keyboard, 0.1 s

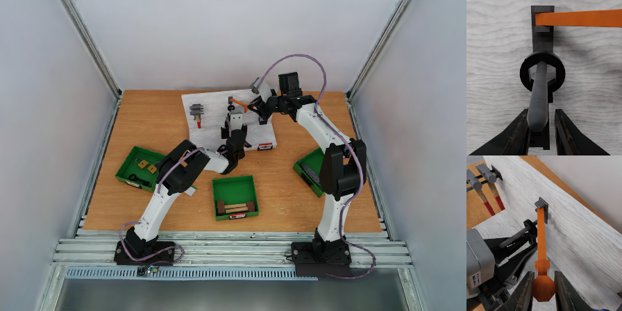R 74 733 646, -69 57 46, 56 0 83, 18. L -1 819 666, -12 1 99, 99 1 12, 22. Camera 951, 1 86 50, 100 -1 0

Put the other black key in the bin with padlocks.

R> x1 L> x3
